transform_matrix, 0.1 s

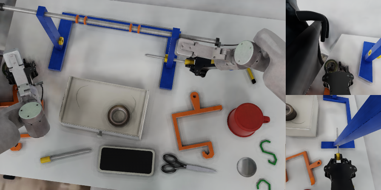R 521 -79 64, 18 53 -83, 98 -5 18, 16. L 457 442 22, 72 48 -49, 50 -86 -12, 26. Camera 129 14 1100, 25 3 -97, 13 -99 0
right matrix: -0.055 0.982 0.180 0.521 0.849 -0.048 0.525 -0.079 0.525 0.182 -0.832 0.064; gripper: 0.016
left matrix: 0.482 0.496 0.722 0.457 0.159 -0.860 0.485 0.442 0.862 -0.119 -0.494 0.022; gripper: 0.026

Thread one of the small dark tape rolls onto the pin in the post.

right matrix: -0.058 0.983 0.175 0.520 0.848 -0.044 0.529 -0.076 0.527 0.179 -0.831 0.064; gripper: 0.000
left matrix: 0.484 0.495 0.721 0.461 0.163 -0.861 0.482 0.443 0.860 -0.116 -0.498 0.017
